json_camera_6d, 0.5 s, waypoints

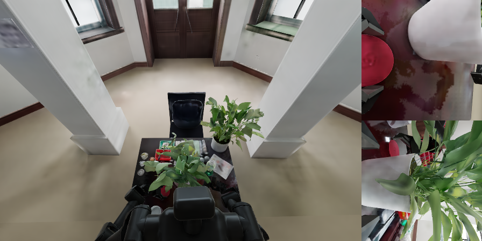R 114 467 1140, -94 -16 31, 33 -72 61, 107. L -120 573 1170, 72 36 60, 16 74 -65, 89. Camera 1284, -3 -65 -76
{"right": {"position": [0.114, 0.467, 1.140], "rotation": [-0.127, -0.670, -0.731, 0.328, -0.724, 0.607], "gripper": 0.107}, "left": {"position": [-0.120, 0.573, 1.170], "rotation": [0.680, -0.560, -0.474, 0.161, 0.744, -0.648], "gripper": 0.089}}

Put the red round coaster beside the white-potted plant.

{"right": {"position": [0.114, 0.467, 1.140], "rotation": [-0.128, -0.670, -0.732, 0.328, -0.725, 0.606], "gripper": 0.107}, "left": {"position": [-0.085, 0.582, 1.166], "rotation": [0.686, -0.521, -0.508, 0.098, 0.758, -0.645], "gripper": 0.075}}
